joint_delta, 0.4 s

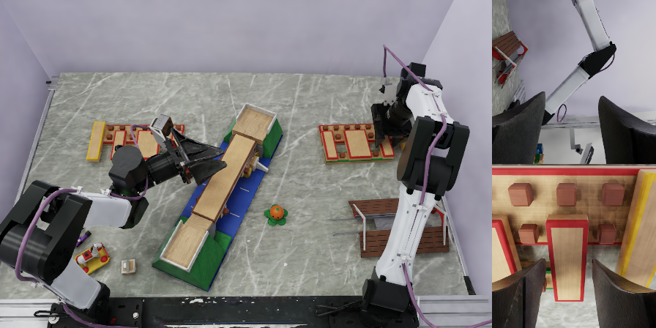R joints -15 135 111 -54 -4 -17, 466 -429 29, 24 0 -97, 4 -100 1, 46. L joints -24 91 28 68 40 -95, 288 36 229, 45 -89 9, -3 9 100, 53. Camera -189 9 974, 52 -4 -85, -2 -100 3

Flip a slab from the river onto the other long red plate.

R498481523448494500501 L500500500500500500501
